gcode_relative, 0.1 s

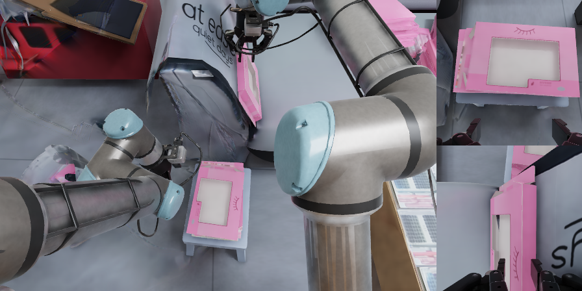R 781 -44 179, -1 0 -100, 0 100 0, 36. L 448 173 -18, -2 -26 -97, -100 6 0, 88. Camera 108 29 758, 52 2 -86, 1 -100 -1

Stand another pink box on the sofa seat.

T1 G91 G1 X0.1 Y-6.1 Z5.5 A0.0 B0.0 C0.0 S41.9
